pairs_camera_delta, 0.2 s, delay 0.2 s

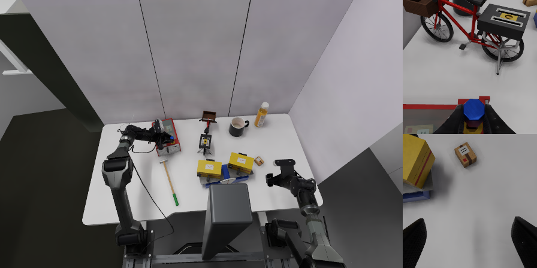R 343 195 942, -5 4 100, 100 -5 5, 82. L -164 26 1114, 77 14 62, 27 80 -53, 18. Camera 1072, 0 -55 -84

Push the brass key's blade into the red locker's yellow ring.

R: position x=+0 y=+0 z=+0 grip=+1 | L: position x=-2 y=+7 z=+12 rotation rx=-0.4 ry=-0.8 rz=-0.3 grip=-18
